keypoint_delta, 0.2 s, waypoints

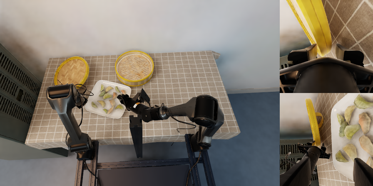R -110 783 389, -67 45 59, 43 88 -19, 42. L -470 896 506, -61 52 60, 29 85 -44, 40. Camera 936, -1 88 48, 100 1 0

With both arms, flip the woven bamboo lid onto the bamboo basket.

R500500500498496501502504499 L499499501500495501503508495
